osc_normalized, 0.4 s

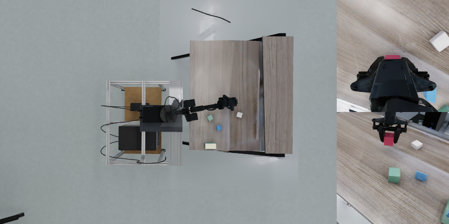R 326 64 48, -1 0 -100, 51 -86 0, 29. Camera 55 17 1978, -3 0 -100, 100 1 -3

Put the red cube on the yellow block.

[-0.115, -0.312, 0.156, -0.005, -0.016, -0.168, 0.48]
